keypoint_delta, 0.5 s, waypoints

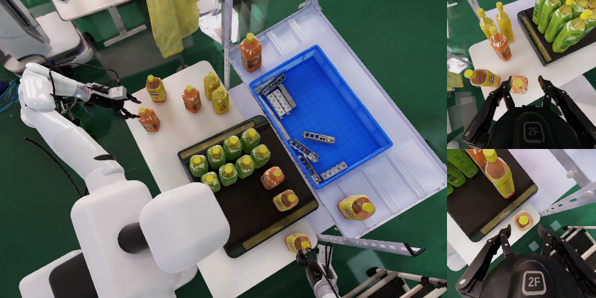R 350 1183 -96, 8 91 42, 98 0 -19, 65. L -385 1177 520, 65 76 4, 7 0 -100, 66. Camera 1446, 0 96 27, 100 0 0

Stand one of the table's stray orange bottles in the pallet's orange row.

R500500500496500500504500499 L474504508506501513488501520
